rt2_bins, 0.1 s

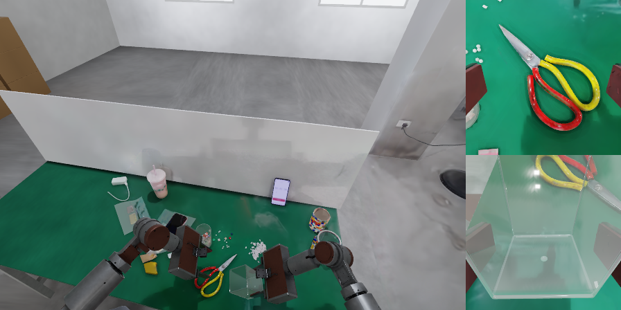R 347 -74 102, 0 63 -78, 100 1 1, 70. L 413 95 109, 1 -55 -83, -100 0 -2, 84. Base. Camera 59 -2 950, 75 0 -66, 0 -100 0

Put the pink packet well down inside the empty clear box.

0 128 128 128 128 128 128 167 142 154 117 129 129 129 0 128 128 128
